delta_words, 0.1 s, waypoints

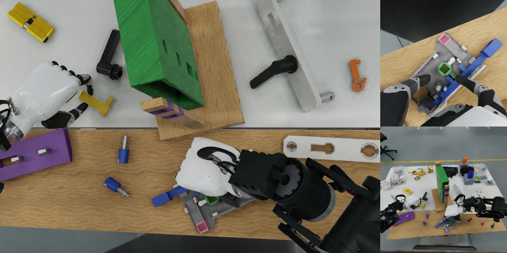R -136 788 -47, -7 93 -35, -93 7 36, 35, tips -3 108 205, -4 163 211, -13 120 143, -34 125 144, -52 130 146. L -376 841 127, 29 96 3, 50 -17 85, 18, tips 11 116 205, 12 155 209, 20 119 144, 41 125 145, 59 131 146. Camera 859, -21 97 8, 98 21 0

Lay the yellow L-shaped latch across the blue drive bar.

R right 14 down 2 away 7 cw 5 open 14t500497500i500502501 L right 4 up 26 near 3 tipaway 0 close 18t500499500i500500500m500500500
